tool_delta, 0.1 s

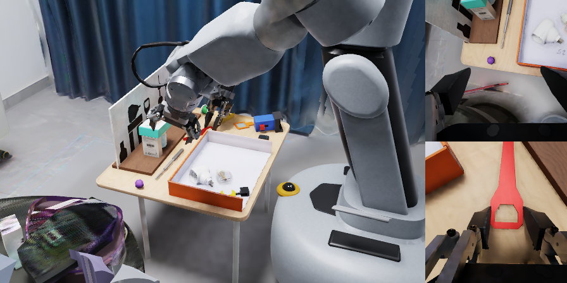R -17 745 1333, -40 86 -32, -62 1 78, 40. L -110 544 933, -23 81 54, 92 37 -16, 85. Camera 756, -1 51 86, 100 1 0

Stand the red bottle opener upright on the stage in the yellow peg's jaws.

R501499496500499499460 L512503498500500503492
